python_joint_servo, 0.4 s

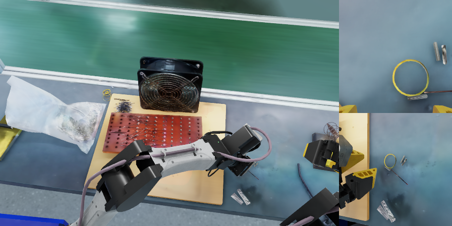R joints -49 99 96 -90 -40 -42, 279 -385 226, 47 46 -76, 0 -86 -52, 94. L joints -54 127 96 -26 -7 -11, 340 -202 56, 42 -36 -83, -65 -76 0, 47. Camera -116 -44 968, 54 7 -84, 13 -99 0
right.servo_j([-0.857, 1.735, 1.676, -1.565, -0.705, -0.729])
right.gripper.move(0.094)
left.servo_j([-0.949, 2.213, 1.670, -0.457, -0.123, -0.198])
left.gripper.move(0.047)

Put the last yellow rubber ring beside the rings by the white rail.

left.servo_j([-0.963, 2.351, 1.794, -0.425, -0.129, -0.212])
left.gripper.move(0.048)
